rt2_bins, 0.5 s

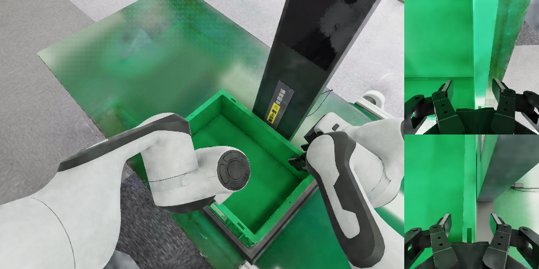R 715 -28 143, 0 42 -91, 100 2 0, 57. L 446 174 155, 4 48 -87, -100 1 -4, 57. Camera 276 -66 871, 33 35 -88, 72 -70 0

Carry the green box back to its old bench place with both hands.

0 128 128 128 128 128 128 84 128 128 128 128 128 128 84
